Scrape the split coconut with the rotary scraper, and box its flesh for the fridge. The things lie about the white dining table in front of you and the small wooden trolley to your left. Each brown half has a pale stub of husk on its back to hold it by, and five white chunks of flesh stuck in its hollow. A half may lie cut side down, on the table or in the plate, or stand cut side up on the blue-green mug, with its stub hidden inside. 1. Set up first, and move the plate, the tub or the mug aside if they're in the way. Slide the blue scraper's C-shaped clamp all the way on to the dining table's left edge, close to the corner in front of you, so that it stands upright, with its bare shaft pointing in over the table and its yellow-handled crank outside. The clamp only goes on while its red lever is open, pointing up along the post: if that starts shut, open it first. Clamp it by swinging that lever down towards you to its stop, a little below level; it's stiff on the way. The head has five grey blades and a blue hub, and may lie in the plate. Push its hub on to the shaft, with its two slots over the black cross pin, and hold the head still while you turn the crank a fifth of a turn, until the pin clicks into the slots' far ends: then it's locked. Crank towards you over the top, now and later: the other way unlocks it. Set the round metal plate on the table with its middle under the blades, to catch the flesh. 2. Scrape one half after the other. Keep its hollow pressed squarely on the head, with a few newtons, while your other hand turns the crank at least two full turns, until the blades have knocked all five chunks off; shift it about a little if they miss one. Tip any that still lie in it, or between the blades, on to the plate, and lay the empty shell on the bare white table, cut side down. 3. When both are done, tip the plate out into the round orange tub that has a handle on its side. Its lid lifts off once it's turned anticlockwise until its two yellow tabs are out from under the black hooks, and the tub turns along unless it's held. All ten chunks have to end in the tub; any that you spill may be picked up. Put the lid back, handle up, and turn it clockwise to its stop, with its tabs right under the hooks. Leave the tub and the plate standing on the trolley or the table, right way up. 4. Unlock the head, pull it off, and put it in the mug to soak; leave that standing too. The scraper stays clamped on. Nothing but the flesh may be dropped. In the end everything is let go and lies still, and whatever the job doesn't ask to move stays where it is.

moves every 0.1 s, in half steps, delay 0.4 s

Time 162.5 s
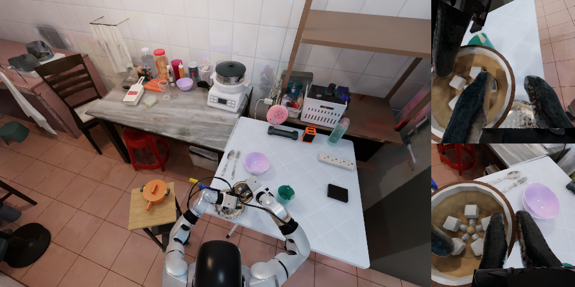C550 R537707362470553579584476549012e572694293 L530714341590543500477547414034e460710309

R510480509505504502490 L504490500
R513480510507506501490 L503494501
R511480511507504501490 L501496502
R511482511507506501490 L501496502
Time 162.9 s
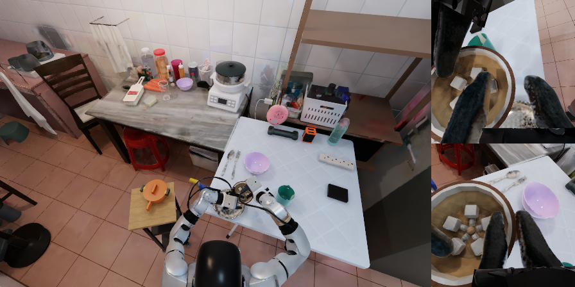C550 R537708362470553579584476548012e572694293 L530713341590543500477547415034e461710309

R510482509507506501490 L501496502
R513482510507506501490
R509482507505504502490
R510482509505504502490
R510482509505504502490
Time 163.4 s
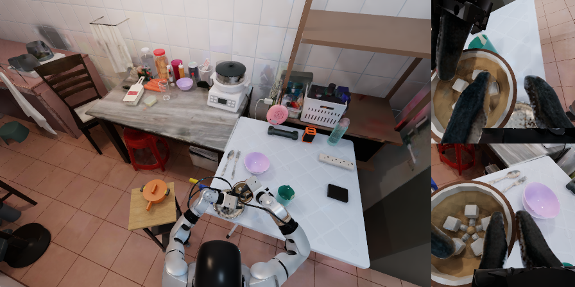C550 R537707362470553579584476548012e572694293 L531713341590543500477548415034e461710309

R510482509505504502490
R511482511505506502490
R513482510507506501490
R513482510507506501490 L499506496497496497466
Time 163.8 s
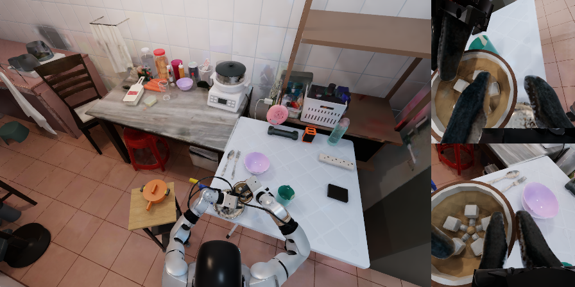C550 R537707362470553579584475548012e572694293 L531712341590543500477548415034e461709309

R510482509506504504490 L497510493495492493466
R510480509508504503490 L499510492495494493479
R507482508505502502490 L499504496499496496491
R510480509507504501490 L499502498500498500491
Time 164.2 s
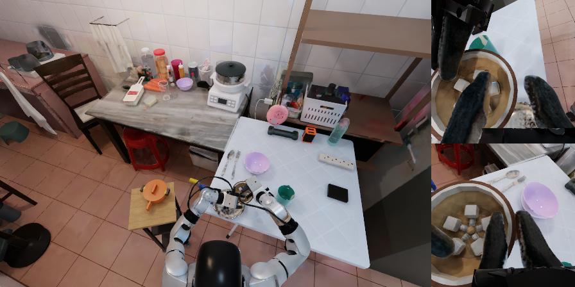C550 R537708362470553579584475548012e572693293 L531712341591542500478548415027e461710309

R510480509507504501490 L499500498500498500491
R510480509505504502490
R510482509505504502490
R510482509505504502490
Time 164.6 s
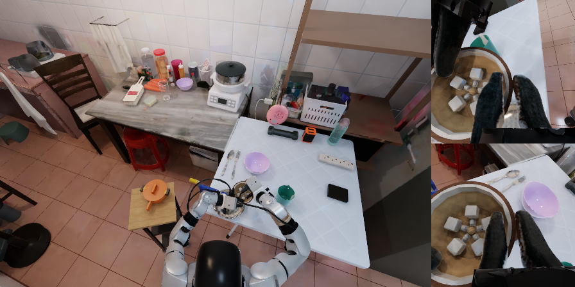C550 R537708362470553579584476548012e572694293 L531713341592540502481547414009e460712308

R510482509507506501490
R510482509507506501490
R510482509507504501490
R510482509505504502490
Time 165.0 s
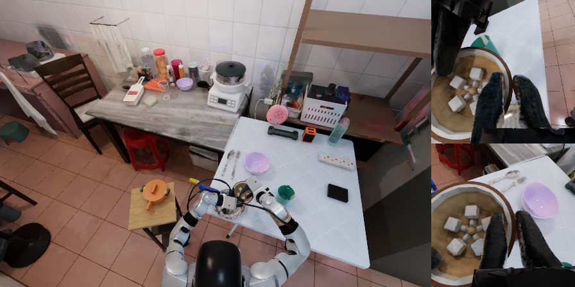C550 R537707362470553579584476548012e572693293 L531713341592540503482547414009e460712308

R511482511505504502490
R511482511505506502490
R511482511507506501490
R510482509507506501490
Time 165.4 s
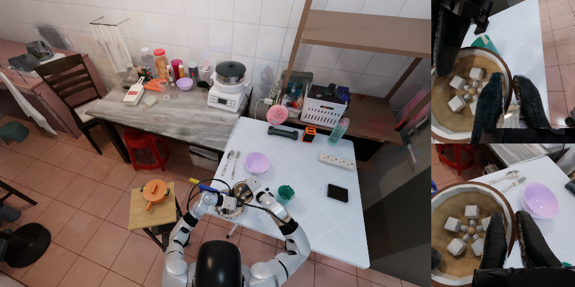C550 R537707362470553579584475548012e572693293 L531713341592540503482547414009e460712307

R510482509507506501490
R510482509505504502490
R511482511505504502490
R511482511505504502490
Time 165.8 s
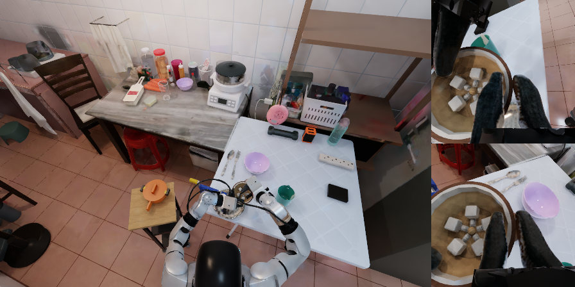C550 R537707362470553579584476548012e572693293 L531713341592540503482547414009e460712307

R513482510507506501490
R513482510507506501490
R511482511507506501490
R511482511507506501490
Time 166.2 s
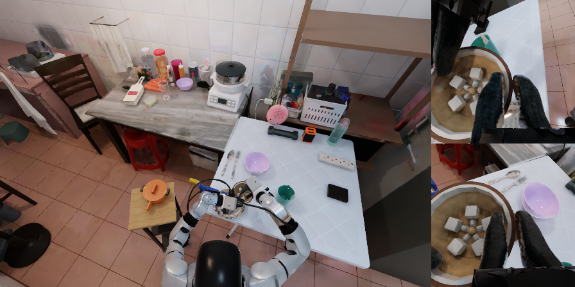C550 R537707362470553579584476548012e572693293 L531713341592540503482547414009e460712307

R511482511507506501490
R510482509507506501517
R510480509507504501517
R516470487505504502514
R522460463
R527452455503502518500
R520448460501498536500
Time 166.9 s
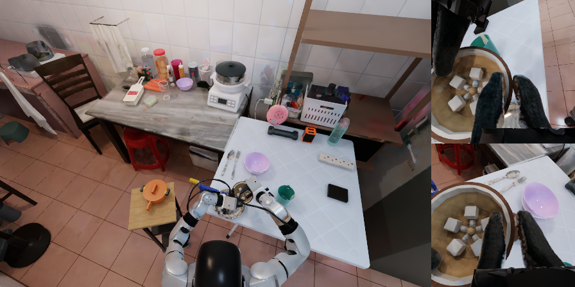C550 R537707362470553579584475548020e572693292 L531714340592540503482547414009e460712307

R510452483503498544500 L486482503
R503456503505498545500 L472468505
R504466516504500543500 L457450515484498483491
R507476519504502542500 L454438520471500466491
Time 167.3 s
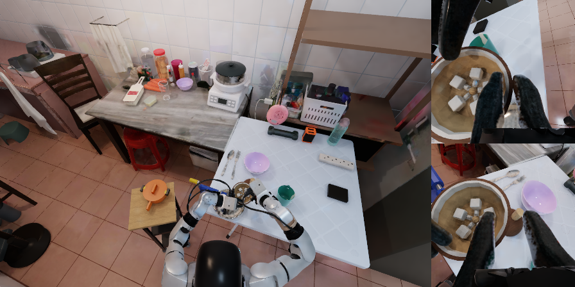C550 R540703354466552578585483549028e575693288 L531714340591540502482547414009e459712307

R507476519504502542500 L455440529459498452491
R506478519502502542500 L458450534454496449491
R504476520502502542500 L462452534453496446491
R503478523502502542500 L464454534452498444491
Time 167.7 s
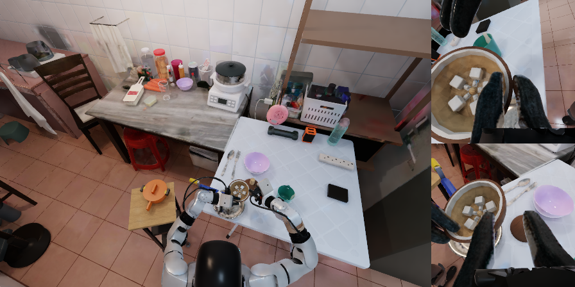C550 R539700354453544577586502551028e576695285 L525709342593537502485544411009e458711308

R503480523502502542500 L465456536454498443491
R503482523500500543500 L465456536454498445491
R501482523499500541500 L467456537454498445491
R498482527499500541500 L469458536453498446491
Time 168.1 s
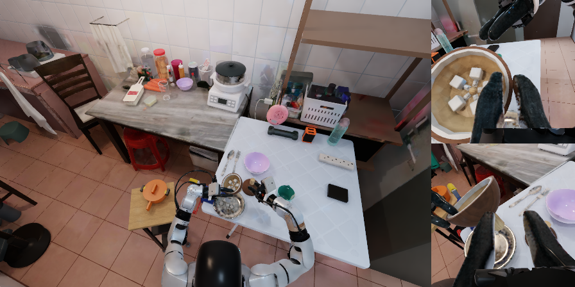C550 R537698356443532576582522552028e574699285 L518701349600510499497521402009e458711308

R494480528501502540500 L472462537453498446491
R492480529501502540500 L472464539455498447491
R490482530499500541500 L475466540455498447491
R490480530499500541500 L475468540455498447491
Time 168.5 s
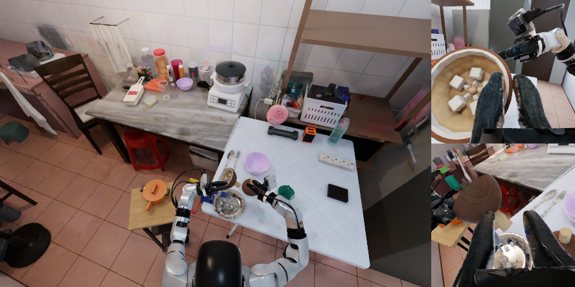C550 R535697360436519574573542553028e572703287 L512695356598479505504492400009e460711308

R490482530501500540500 L476470542454498445491
R488486529500500539500 L478470541454500445491
R490486528501500534500 L480472540458500448491
R491486525500500532500 L481474538458500450491
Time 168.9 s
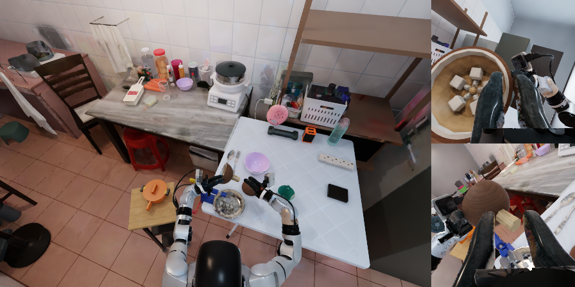C550 R532695364432504573561559553028e567706291 L507691363587453519501464407009e464710309

R492488523498500529500 L485476532466500458491
R491488521500498526500 L487476527472500462491
R497488514500500517500 L493478514487500477491
R501492508501500508500 L501480502496502489491
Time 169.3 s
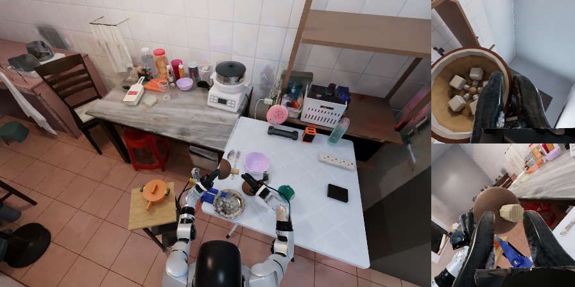C550 R528693369432489572545572553028e562709294 L503688373566436539487438422009e467709310

R503492503 L504482494503504497491
R503492501 L508484493506506498491
R503492501 L508490493504504500491
R501490502 L508490493504504500491
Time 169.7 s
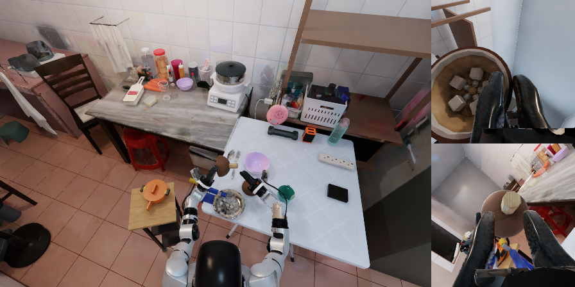C550 R527693371433482572536577553028e560710296 L500686377555433551478430432009e469710309

R501492502 L508488493506504500491
R503492501 L508488493506504500491
R503490501 L508488493504504500491
R503490501 L508486493504504500491
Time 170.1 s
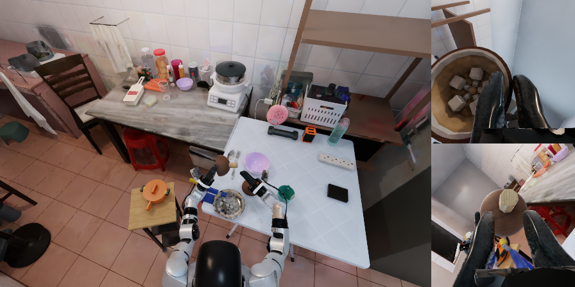C550 R527693371433482572536577553028e560710296 L500686377554433550477430432009e469710309

R501492502 L508488493504504500491
R501490502 L508490493504504500491
R503490501 L508488493506504500491
R503492501 L508490493506504500491
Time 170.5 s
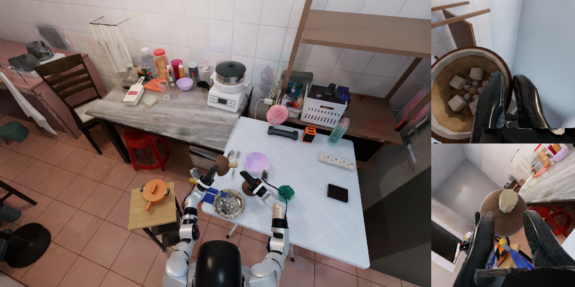C550 R527693371433482572536577553028e560710296 L500686377554433550477431432009e469710309

R489490511495506504520 L508490493506504500491
R476488520490508506521 L508488493504504500491
R467484530492508507512 L509486494504504500491
R471482535496506506500 L510486492504504500491
R472488539 L508488493504504500491
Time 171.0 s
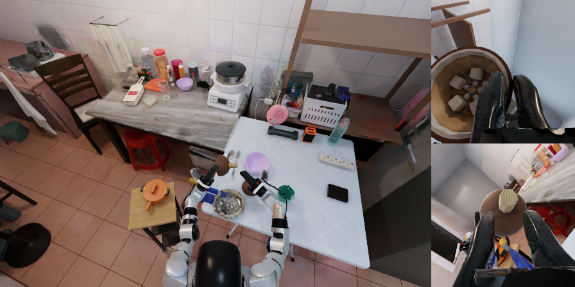C550 R527693371433483572536577552032e559710297 L500686377554433550477431432009e469710309

R472494539 L508488493506504500491
R482498526 L508488493506504500491
R493498514 L506488493506504500491
R500498504 L508486493506504500491
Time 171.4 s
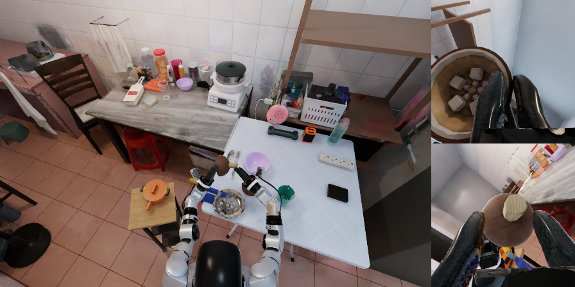C550 R521691376436483575535581548048e555710300 L500686377554433550477430432009e469710309

R499494503 L509488494504504500491
R499492503 L508488493504504500491
R499492503 L510488492505504502491
R497492503 L510486492507504501491
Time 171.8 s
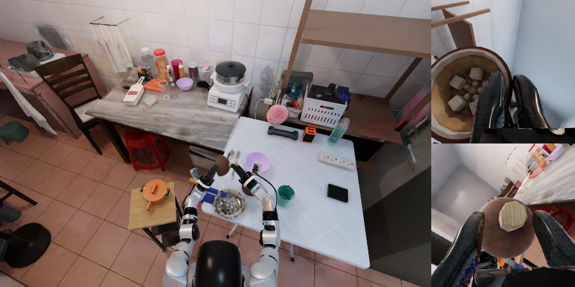C550 R518692380437485576536581546048e553708303 L500686377554433550477431432009e469710309

R496492501 L508488493506504500491
R498492501 L509490494
R498492501 L509488494
R498492501 L510488492505504502491
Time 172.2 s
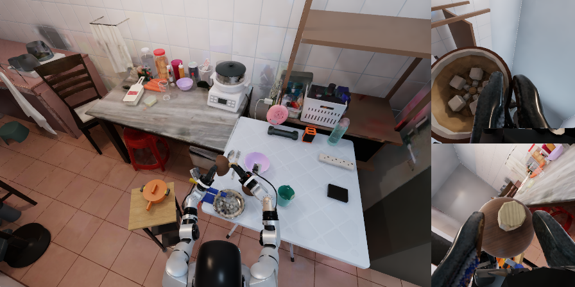C550 R518692380437485576536581546048e553708303 L500686377554433550477431432009e469710309

R498492501 L508488493505502502491
R498492501 L508486493505502502491
R498492501 L510488492504504500491
R498492501 L510490492504504500491
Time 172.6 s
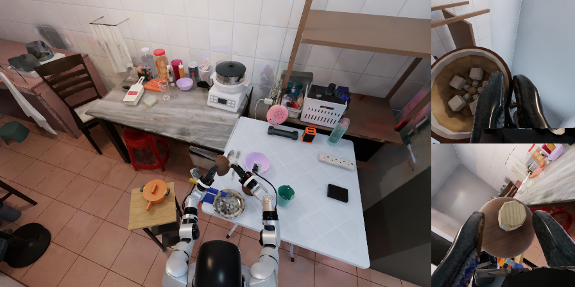C550 R518692380437485576536581546048e553708303 L500686377554432550476431432009e469709310

R498492501 L510490492504504500491
R498492501 L508490493504504500491
R499492503 L508490493504504500491
R495496504502500499460 L508490493504504500491
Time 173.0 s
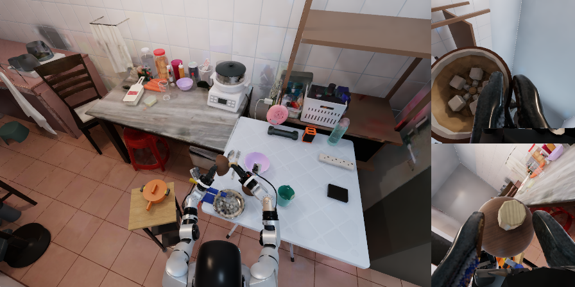C550 R518691380437485576536581546048e552708303 L500686377554433550478431431009e469710309

R492500507500500500460 L508490493504504500491
R494502507500500500466 L508490493504504500491
R493500503500498500475 L509492494
R494498502500500500475 L510492494504504500491
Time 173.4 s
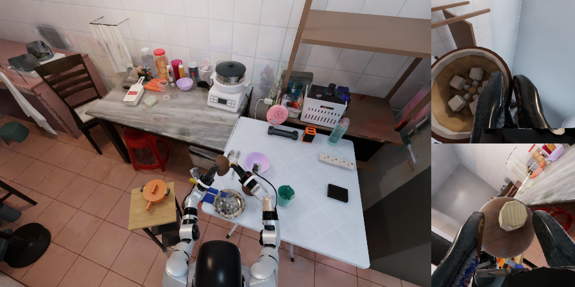C550 R518691380437484576536581546041e552707303 L500686377554433550478431432009e469710309

R494498500500500500475 L510492492504504500491
R496498500 L510490492504504500491
R496496500 L510488492504504500491
R496498501 L512490493504506500491
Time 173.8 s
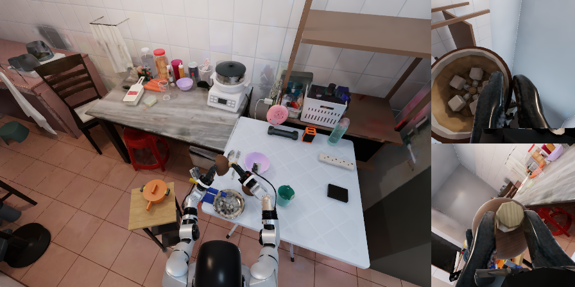C550 R518692381437485576536581546026e552707303 L499686377554433550478431431009e469710309

L512492493504506500491
L512492493504506500491
R496496500 L512490491504504500491
R497496499 L512488491504504500491
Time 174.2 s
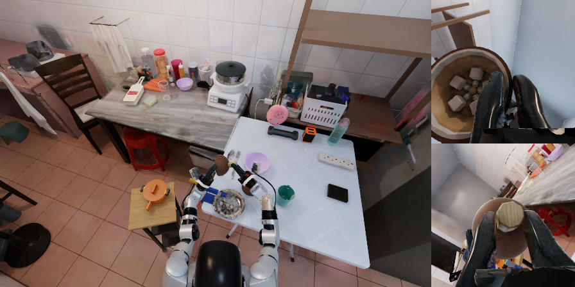C550 R518691381437485576536581546026e552707303 L499686377554432550478431431009e469710309

R497496499 L512488491504504500491
L512488493504506500491
L512490493504506500491
L512490493504506500491
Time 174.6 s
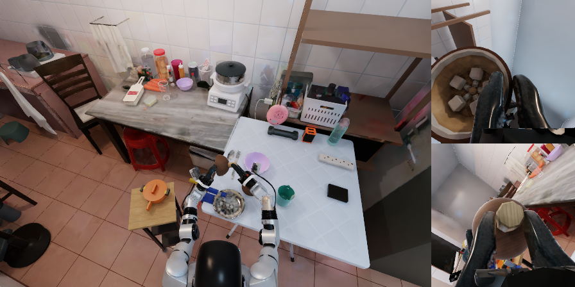C550 R518692381437485576536581546026e552707303 L499686377554432551477431432009e469710309

R498496501 L512490491504504500491
R497496499 L512488491504504500491
L512490491504504500517
L510490492504506500517
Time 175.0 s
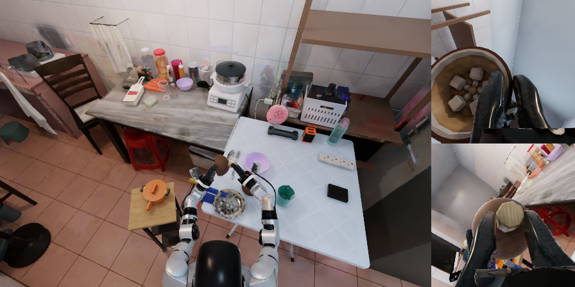C550 R518692381437485576536581546026e552707303 L499686377554433551477431432009e469710309

L510492492504506500514
R501496502 L509492494504504500500
R514492499 L501504487
R530490494 L492516480
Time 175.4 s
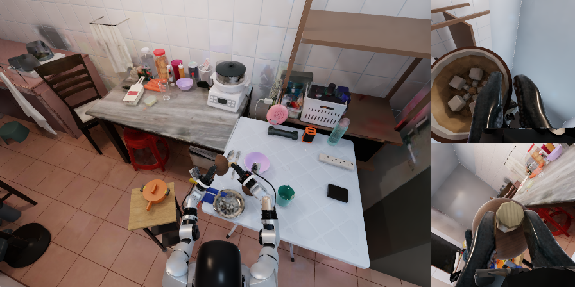C550 R517692381437485576536581546026e552707303 L499686377554432551478431431017e469710309

R544492487 L488510464517502517500
R554494483500502504490 L490498454532500531500
R556502473499502507490 L497486449543498543500
R558502468499502509490 L504484451544498547500
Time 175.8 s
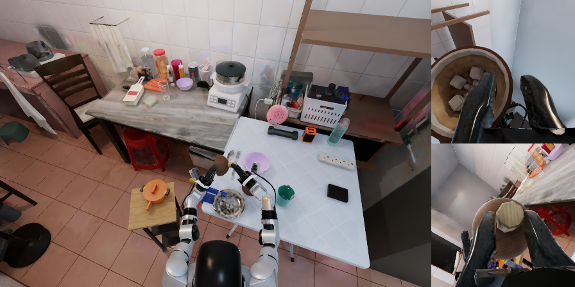C550 R518691380436486576536581546026e553707303 L497688376553432551478431431025e468711308

R555516459498504512490 L505488453543498548500
R550528452497506514490 L503496454541498548500
R543540446498508516490 L500508452538498552500
R541540447498510516490 L497516454536496552500
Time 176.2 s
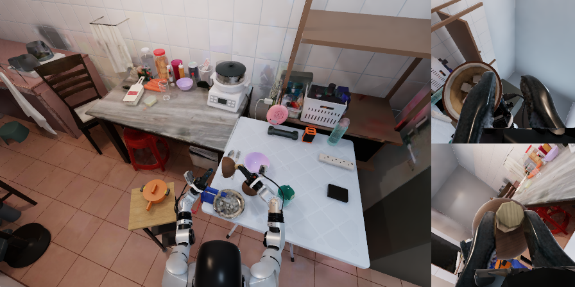C550 R528693377438486577535583544026e557709299 L494687369564435540493442419025e463715306

R534544450498510516490 L495526455534496553500
R528546450498510518490 L491530456532496554500
R522554453497510519490 L487538458530494555500
R519560456496510517490 L486542458529494555500
